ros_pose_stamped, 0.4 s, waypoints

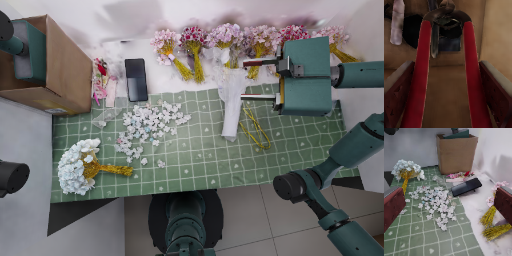R 453 -171 326, 19 92 -34, 98 -20 1, 73. L 640 397 114, 20 0 -98, 98 3 20, 45. Camera 287 -20 661, 19 -5 -98, -8 -100 4
right_pose: {position: {x: 0.4534, y: -0.1710, z: 0.3257}, orientation: {x: -0.633, y: -0.520, z: -0.445, w: 0.361}}
right_gripper: {position: 0.0735}
left_pose: {position: {x: 0.6397, y: 0.3970, z: 0.1136}, orientation: {x: 0.692, y: 0.715, z: 0.071, w: 0.071}}
left_gripper: {position: 0.0453}

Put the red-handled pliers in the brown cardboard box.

right_gripper: {position: 0.0739}
left_pose: {position: {x: 0.6418, y: 0.3974, z: 0.1054}, orientation: {x: 0.693, y: 0.714, z: 0.071, w: 0.071}}
left_gripper: {position: 0.0409}
